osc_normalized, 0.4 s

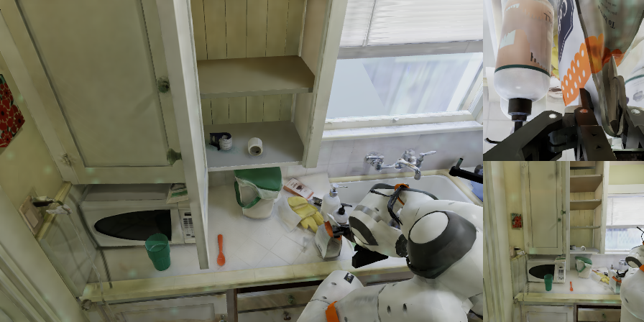R 237 -404 157, 72 -27 -64, 36 93 1, 18. Camera -132 365 1077, 62 -49 -61, -62 -78 0

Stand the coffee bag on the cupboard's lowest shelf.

[-0.076, 0.040, 0.253, 0.000, 0.000, 0.000, 1.00]
